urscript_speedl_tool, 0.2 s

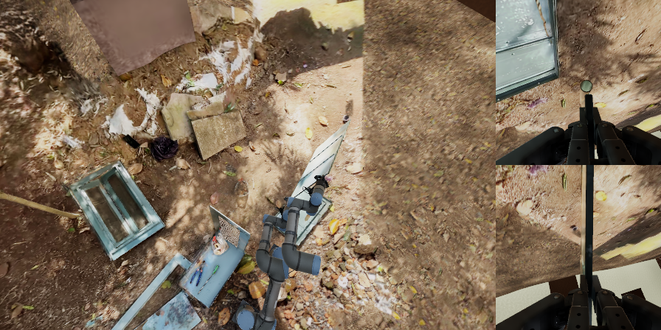R 577 1766 706, 39 53 76, -76 -28 59, 7. L 389 2155 646, 25 71 66, -76 -28 59, 7. Camera 2518, 0 91 41, 100 0 0

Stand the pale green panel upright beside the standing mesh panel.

speedl(in_tool([-0.001, 0.006, 0.001, -0.01, -0.02, -0.01]), a=5) # right
rq_move(249) # right
speedl(in_tool([-0.001, 0.000, 0.000, 0.03, 0.00, 0.00]), a=5) # left
rq_move(255) # left
